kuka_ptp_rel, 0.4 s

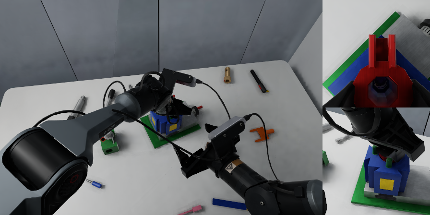R joints 66 86 -23 59 -44 -32, 251 -68 182, 82 39 -42, 44 -90 1, 99. L joints -42 120 -90 14 37 -25, 393 -22 125, 40 -21 -89, -46 -89 0, 48. Camera 10 48 710, 55 -8 -83, -14 -99 0

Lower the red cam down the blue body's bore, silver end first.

R: GRIP(99.8)
L: PTP_REL {A1 0.01, A2 0.32, A3 0.59, A4 0.30, A5 -0.90, A6 -0.36}
L: GRIP(2.9)
